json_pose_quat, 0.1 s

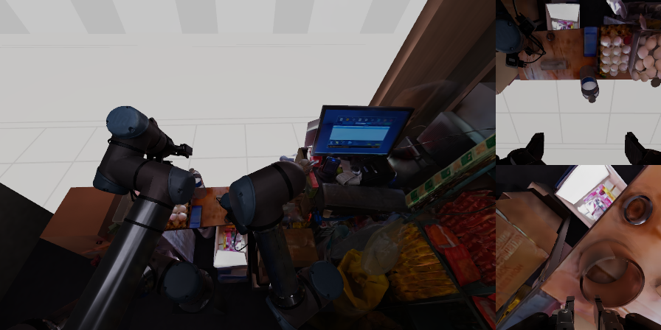R 404 21 92, 27 -28 -92, 72 69 0, 24. L 380 293 614, 48 -2 -88, 0 100 -2, 87. Camera -118 37 1161, 64 -2 -77, -2 -100 1
{"right": {"position": [0.404, 0.021, 0.092], "rotation": [0.183, 0.385, 0.901, -0.077], "gripper": 0.024}, "left": {"position": [0.380, 0.293, 0.614], "rotation": [0.246, -0.003, 0.969, -0.010], "gripper": 0.087}}

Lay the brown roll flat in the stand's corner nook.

{"right": {"position": [0.403, 0.022, 0.090], "rotation": [0.183, 0.385, 0.901, -0.078]}}
